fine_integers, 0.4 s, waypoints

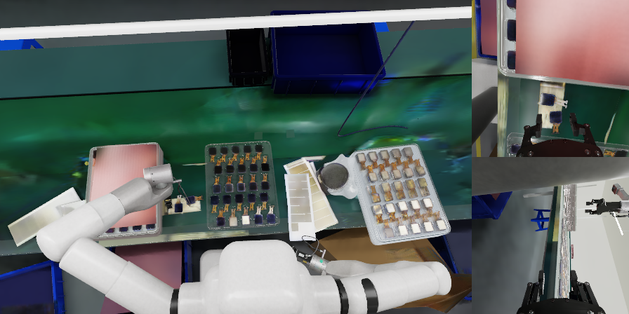R 172 -122 12, 48 86 -17, 16 10 98, 42. L 362 294 122, -1 9 -100, 98 19 0, 46. Camera 48 57 1271, 38 -2 -93, -5 -100 0
17217,-12224,1174,6535,21176,18292,4198,36204,29367,12178,-19586,-23680,-897,4621

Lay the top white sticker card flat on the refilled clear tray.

17600,-17657,602,9564,16744,15641,4234,36178,29359,12150,-19576,-23690,-880,4644
